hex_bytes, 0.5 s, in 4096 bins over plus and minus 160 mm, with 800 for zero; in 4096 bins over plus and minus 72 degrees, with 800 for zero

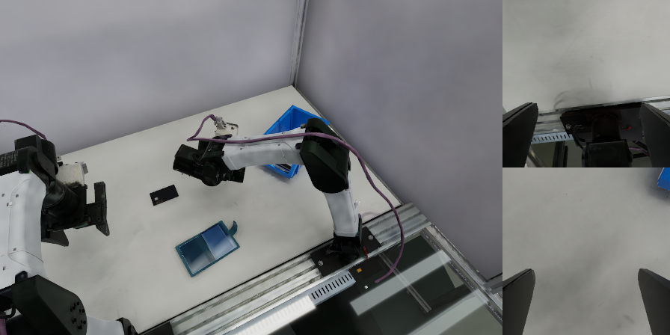R -85 697 553, 10 56 82, 98 9 -18, 88. L -381 615 290, -3 99 16, 96 -1 27, 87. Camera 815, 0 79 62, 100 0 0

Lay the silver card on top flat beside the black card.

A3DC27A77665749938000800800800800800800002
